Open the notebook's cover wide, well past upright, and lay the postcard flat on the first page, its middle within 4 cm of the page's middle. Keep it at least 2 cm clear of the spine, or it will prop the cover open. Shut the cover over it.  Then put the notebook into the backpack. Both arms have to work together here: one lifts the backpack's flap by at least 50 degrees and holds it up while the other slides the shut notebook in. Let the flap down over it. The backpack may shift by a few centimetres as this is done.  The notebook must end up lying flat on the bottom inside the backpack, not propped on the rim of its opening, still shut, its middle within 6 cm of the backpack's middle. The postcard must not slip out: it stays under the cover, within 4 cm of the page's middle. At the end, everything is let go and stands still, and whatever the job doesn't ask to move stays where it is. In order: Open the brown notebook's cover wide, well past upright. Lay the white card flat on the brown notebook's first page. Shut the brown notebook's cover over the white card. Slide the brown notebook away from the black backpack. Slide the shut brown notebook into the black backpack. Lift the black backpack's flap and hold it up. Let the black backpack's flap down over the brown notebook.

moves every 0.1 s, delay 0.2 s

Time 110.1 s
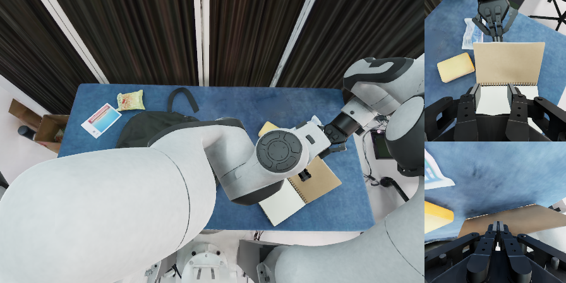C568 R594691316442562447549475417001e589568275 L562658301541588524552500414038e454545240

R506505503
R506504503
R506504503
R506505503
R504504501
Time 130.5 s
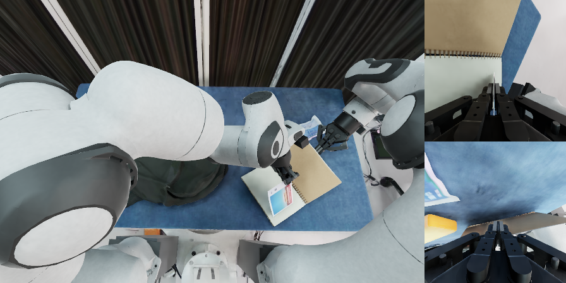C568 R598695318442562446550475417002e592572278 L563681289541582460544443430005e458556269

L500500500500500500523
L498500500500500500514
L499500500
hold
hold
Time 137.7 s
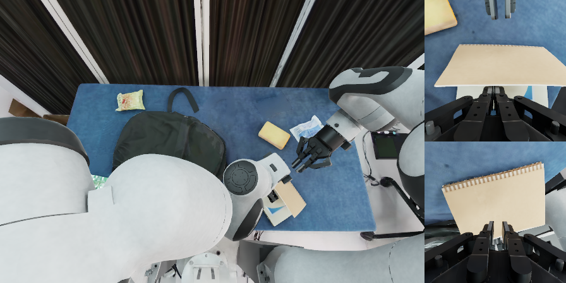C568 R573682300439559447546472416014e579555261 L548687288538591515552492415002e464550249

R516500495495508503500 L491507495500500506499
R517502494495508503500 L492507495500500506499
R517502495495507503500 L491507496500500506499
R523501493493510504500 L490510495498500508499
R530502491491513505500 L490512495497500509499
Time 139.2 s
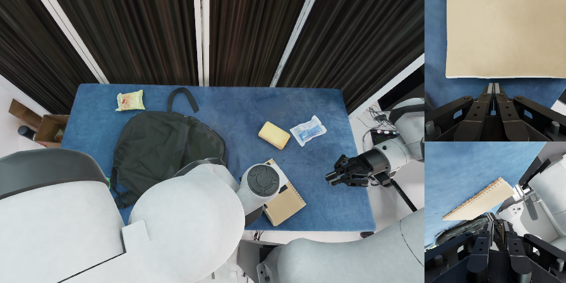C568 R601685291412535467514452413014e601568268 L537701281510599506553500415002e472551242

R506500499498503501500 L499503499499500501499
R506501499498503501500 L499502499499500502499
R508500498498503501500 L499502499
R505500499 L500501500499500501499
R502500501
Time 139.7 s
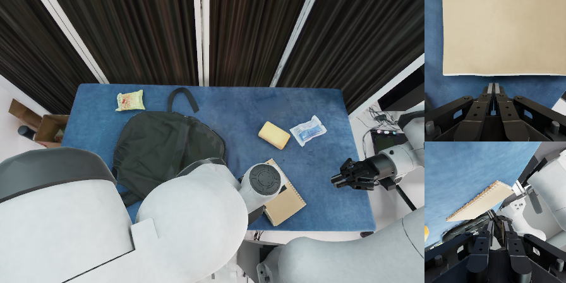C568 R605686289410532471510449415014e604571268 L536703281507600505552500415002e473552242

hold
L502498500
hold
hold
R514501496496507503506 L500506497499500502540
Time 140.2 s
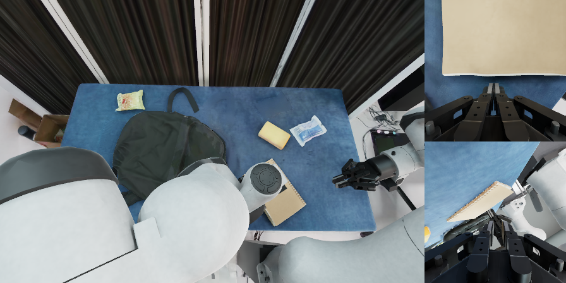C568 R606686289409531471509448415014e606572268 L536703281506600504552500415002e474552242

R528502491492513505506 L500513494498500503540
R526503491495511505500 L501512495498500503540
R524502492495509504500 L503507500499500501540
R522501496492510504500 L502502503500500500535
R521502495494509503500 L501502502500500500526
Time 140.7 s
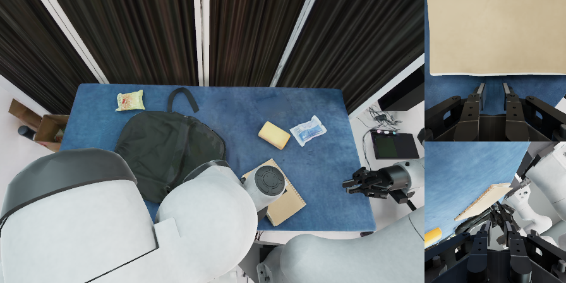C568 R615687285405524483500443418020e613577267 L536707279503600502552500415024e477554243

R526503490495511504507 L501504500500500500517
R526501492493511504507 L502504501500500499508
R521501496494508503500 L502503502
R524503492494510504500 L505502504
R526502493492512505500 L509501506
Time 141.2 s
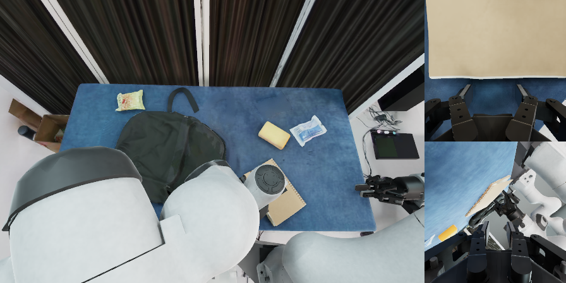C568 R627687282401516499490432428027e621585264 L536708280503600501552500415059e478555243

R523501494495509503500 L507501504
R525503491495510504507 L513501507500501500500
R525502494492511504507 L521500509501503500500
R522501495495509503500 L519501509
R525502490495510504500 L518502509500502500500
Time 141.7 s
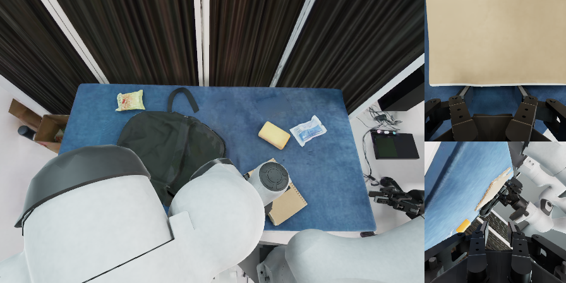C568 R639689278402511515482422439032e629594259 L541708282504600502551500414059e480556244

R527501493492512505500 L519501510500503500500
R523503496494509503500 L517500509
R523503491494510503506 L519501508500502500500
R525504494492512505506 L521501509501503499500
R526508494491516506506 L529500512501504499500
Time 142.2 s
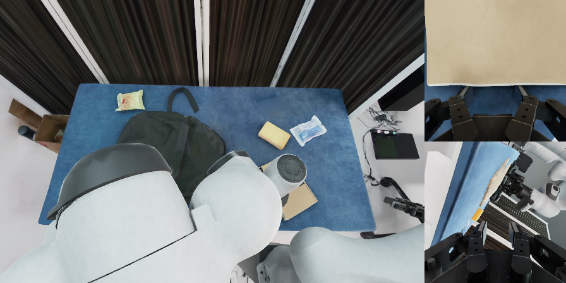C568 R651690274405507532477416451034e636601252 L550708286504600502547500412059e485560246

R520513491491516506500 L528501512500504500500
R508512497490515505500 L527501511500503500500
R503510503490514505500 L527501512501503499500
R499511502490516505500 L528501511501504499500
R499513500490516505500 L528501509501504499500
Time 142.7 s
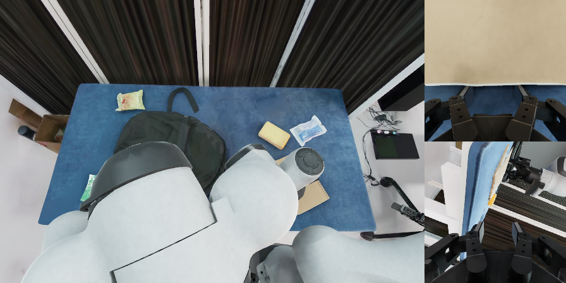C568 R661695271417505555477406475043e640606244 L564708291506600502542500409059e490565249

R497514501490516504500 L528500510500503499500
R496514503490515504500 L528501510500503499500
R495514502490516505500 L528501509500504499500
R495514502490516505500 L529501509501504500500
R496515501490516505500 L529501508501504500500
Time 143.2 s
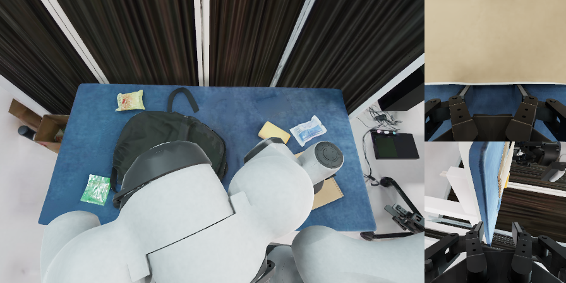C568 R660702272433510573482402496043e638602244 L577708295508600502536499407059e495570251

R496514502490515505500 L529501508501503499500
R497508502494509502500 L529501508500503499500
R498502501498503500500 L528501508500504499500
R501498501 L529500508501504499500
L529501507501503499500
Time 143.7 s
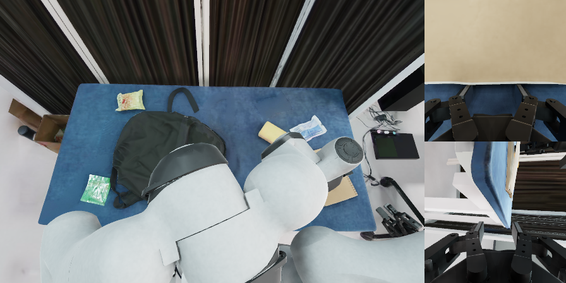C568 R658709272452517586492402515043e636597245 L593709299510599502529499404059e502579254

L529501505500503500500
L530501506500504500500
L530502506501504499500
L529502505501503499500
L529502504500504499500
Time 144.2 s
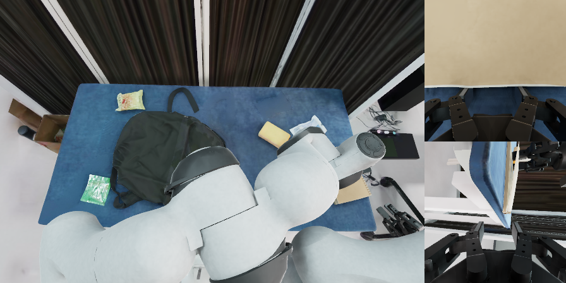C568 R658709272452517586492402515043e636597246 L607708301512599502522499403059e507589256

L530502504500505499500
L522502504
L513502503
L502494501
L496487500
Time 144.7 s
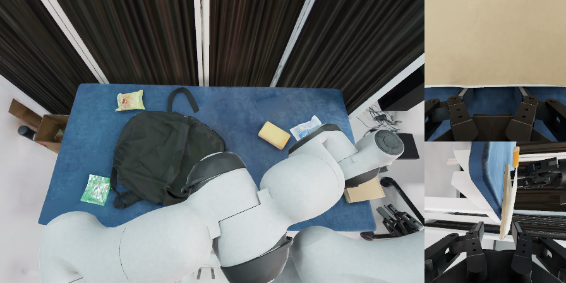C568 R658709272452517586492402515043e636597246 L620708302514599501516499401059e511600258

L493481500
L494481500
L497486501
L497490501
L497492501
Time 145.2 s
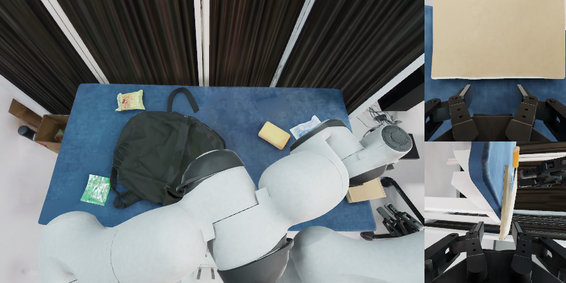C568 R658709272452517586492402515043e636597246 L619702302514599501516499401059e509596257

L497492501
L498493501
L498493500
L498493500
L498494501
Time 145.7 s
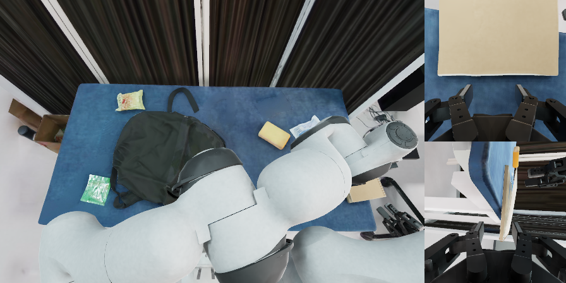C568 R658709272452517586492402515043e636597246 L619697302514599501516499401059e508593257

L498497501
L498500501
hold
hold
hold
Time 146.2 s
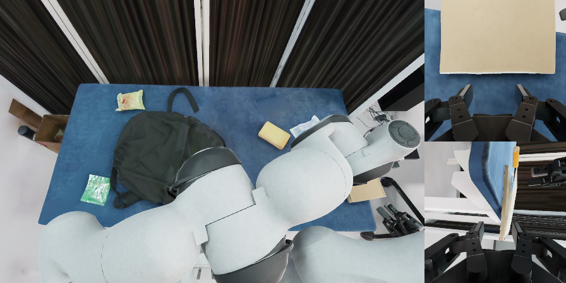C568 R658709272452517586492402515043e636597246 L618695302514599501516499401059e508591257

hold
hold
hold
R498500506 L486495503502495502500
R496500512 L472490505503491505500
R495500516 L463485506505489506500
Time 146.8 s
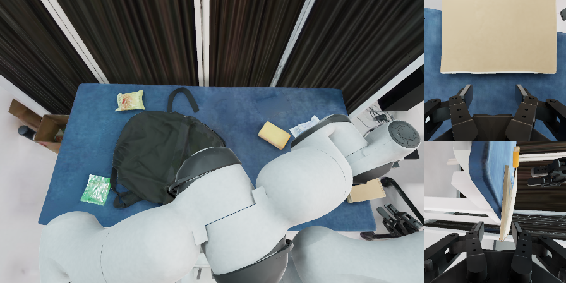C568 R658709272452517586492402515043e636596246 L618695302513599502518500402059e507590257

R497500510 L478490502503494503500
R498500508 L479494502503494504500
R498500509 L474493505503491505500
R496501514 L464487507505489506500
R497501510 L478488503503494503500
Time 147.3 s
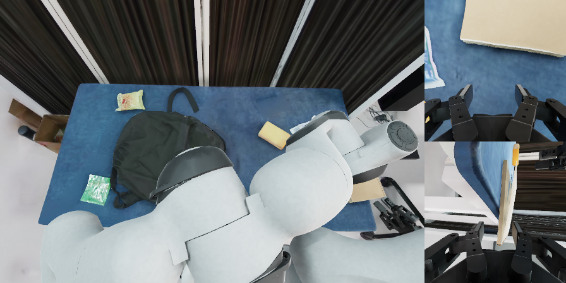C568 R657709278452517586492401515043e635595248 L604690305504600509533507406059e503580253

R497500506 L478493502503494504500
R498499503 L473494505503491505500
R497500504 L464488506504489506500
R498501504 L479489503503494503500
R498501504 L479494502503494504500
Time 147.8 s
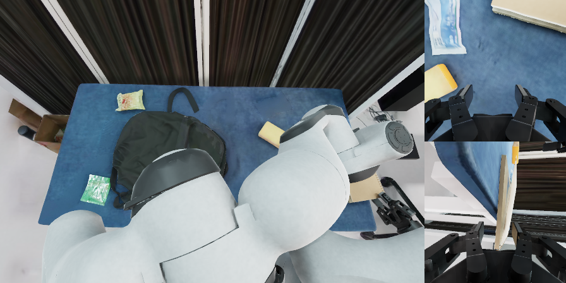C568 R655709282452517586492401515043e634594249 L589685307494599515546516413059e498572249

R498500505 L472496502503490505500
R497500506 L462492504504489506500
R497500504500500500460 L464489504505489506500
R499500501500500500460 L464494502505488507500
R500500499500500500462 L469497501504490506500
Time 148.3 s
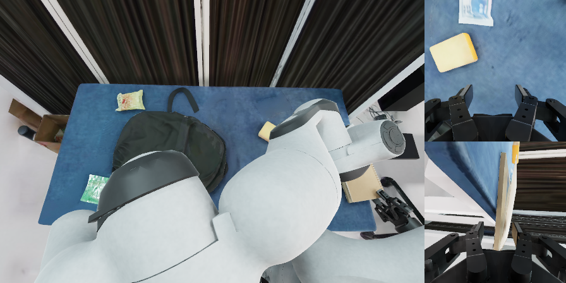C568 R654709284452517586492401515043e633593250 L576681309485597518557524421059e492566246

R500499499500500499472 L468497502504489505500
R500502499499499499482 L465496502505487506500
R500505499498499499485 L472498500504490506500
R500504499498499499485 L474499499504490506500
R500503499499500499485 L469501500504488506500
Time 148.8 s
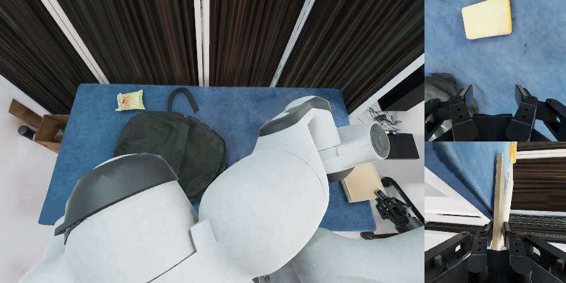C568 R654707285452516586493401514015e633593250 L557679310468593521570538439059e487561244

R500503499 L469501501504490506500
R500501499 L471501499504490505495
R500500499 L469501498504488506495
L471502498503490505500
R501496499 L471502500504490505500
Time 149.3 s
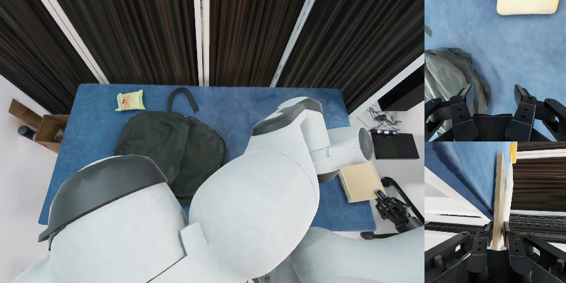C568 R654707285452516586493401515015e633592250 L541680309455587520576549457055e485559243

R500493499 L468502499505488506500
R500492499 L471502498504490506500
R497487499 L472502499504490505500
R495480500 L468501499504488506500
R494479500 L471502499503490506500
